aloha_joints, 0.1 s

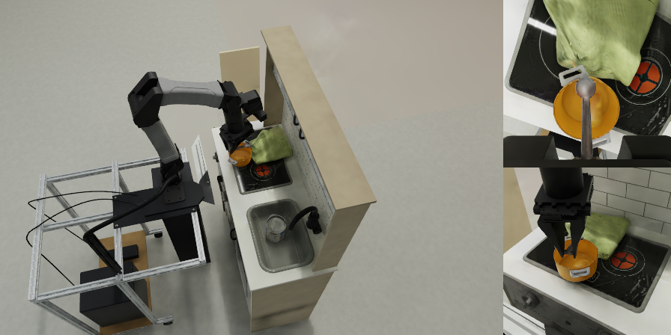R joints 7 81 59 -61 -1 -16, 216 18 94, 11 2 -99, 40 -92 2, 16. Camera 103 -773 1135, 14 55 -82, 97 -23 0
[0.130, 1.421, 1.032, -1.066, -0.012, -0.278, 0.22]

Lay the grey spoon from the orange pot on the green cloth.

[0.118, 1.415, 1.043, -0.933, -0.061, -0.238, 0.00]
